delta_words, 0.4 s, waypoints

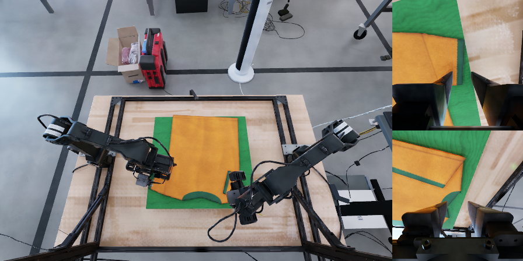R 130 786 73, -44 89 -6, 17 1 -99, 36. L -194 824 188, -3 100 -5, -97 -2 24, 35. Camera 931, -1 91 42, 100 1 0

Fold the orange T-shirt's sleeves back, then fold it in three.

R right 0 open 1 L left 1 down 11 tipaway 0 open 1
